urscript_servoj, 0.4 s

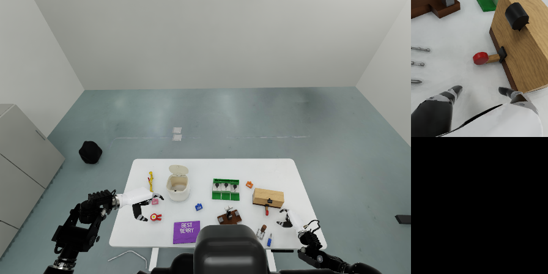R joints 10 -72 26 104 -67 -35 -5, 345 -371 -2, 42 62 -67, 88 -44 14, 52, tips -25 125 205, -31 190 213, -39 127 163, -60 130 156, -81 134 150. L joints -78 96 -25 -101 73 -49 -35, 276 261 312, -36 -52 -78, 82 -57 0, 91, tips 26 91 187, 23 213 189, 37 127 148, 58 132 141, 79 136 135. Camera -72 22 1126, 69 1 -73, -2 -100 -3
servoj([0.1790, -1.2623, 0.4572, 1.8213, -1.1765, -0.6136, -0.0908]) # right
rq_move(113) # right
set_thumb([-0.025, 0.125, 0.205]) # right
set_index([-0.031, 0.190, 0.213]) # right
set_middle([-0.039, 0.127, 0.163]) # right
set_ring([-0.060, 0.130, 0.156]) # right
set_little([-0.081, 0.134, 0.150]) # right
servoj([-1.3649, 1.6807, -0.4444, -1.7613, 1.2781, -0.8603, -0.6105]) # left
rq_move(0) # left
set_thumb([0.026, 0.091, 0.187]) # left
set_index([0.023, 0.213, 0.189]) # left
set_middle([0.037, 0.127, 0.148]) # left
set_ring([0.058, 0.132, 0.141]) # left
set_little([0.079, 0.136, 0.135]) # left

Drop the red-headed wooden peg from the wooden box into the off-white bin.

servoj([0.1257, -1.1757, 0.5421, 1.8078, -1.3246, -0.6123, -0.1368]) # right
rq_move(121) # right
